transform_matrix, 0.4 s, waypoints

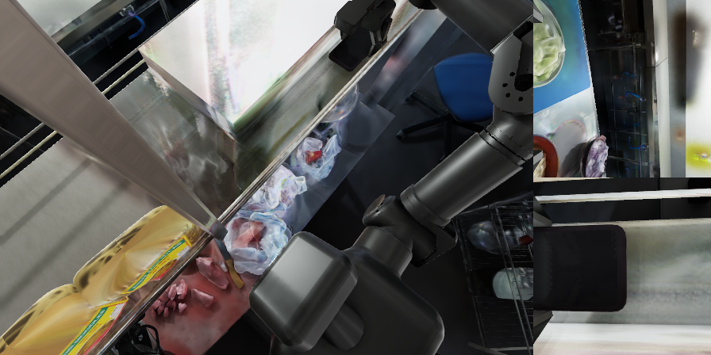R 329 -553 540, -1 -1 -100, 100 -2 -1, 75. L 462 334 217, 93 -25 -28, -26 -97 -1, 107. Camera 149 18 1108, 21 -24 -95, -76 -65 0
right matrix: 0.020 1.000 -0.009 0.329 1.000 -0.020 -0.007 -0.553 -0.007 -0.009 -1.000 0.540; gripper: 0.075
left matrix: 0.273 -0.260 0.926 0.462 -0.081 -0.966 -0.247 0.334 0.959 -0.007 -0.284 0.217; gripper: 0.107

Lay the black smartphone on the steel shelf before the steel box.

right matrix: 0.013 1.000 -0.001 0.330 1.000 -0.013 0.001 -0.550 0.001 -0.001 -1.000 0.526; gripper: 0.034
